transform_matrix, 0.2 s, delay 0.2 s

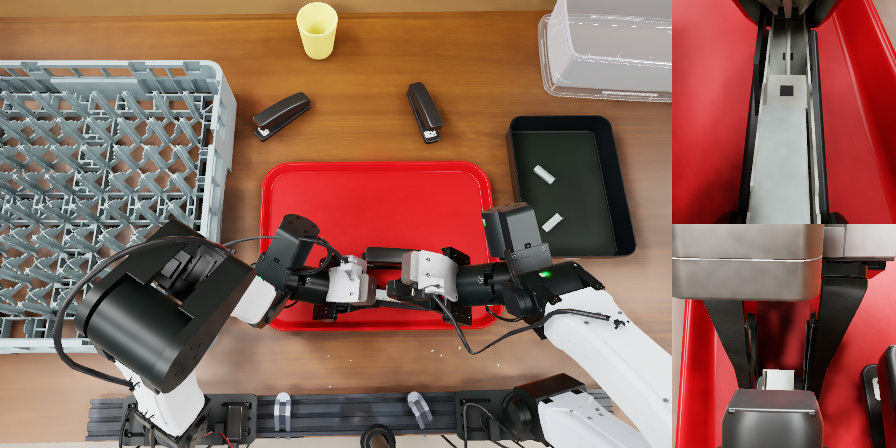R 179 -78 93, 5 76 -65, 100 -9 -3, 26. L 183 -31 16, -11 -88 -46, -99 11 2, 29. Camera 64 30 785, 31 0 -95, -2 -100 0
right matrix: 0.080 0.995 0.053 0.179 0.642 -0.093 0.761 -0.078 0.762 -0.027 -0.646 0.093; gripper: 0.026
left matrix: -0.036 -0.994 -0.108 0.183 -0.460 0.112 -0.881 -0.031 0.887 0.018 -0.461 0.016; gripper: 0.029

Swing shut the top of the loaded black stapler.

right matrix: 0.085 0.994 0.071 0.187 0.618 -0.108 0.779 -0.062 0.782 -0.023 -0.623 0.072; gripper: 0.025
left matrix: -0.049 -0.994 -0.098 0.187 -0.468 0.110 -0.877 -0.031 0.882 0.003 -0.471 0.016; gripper: 0.000
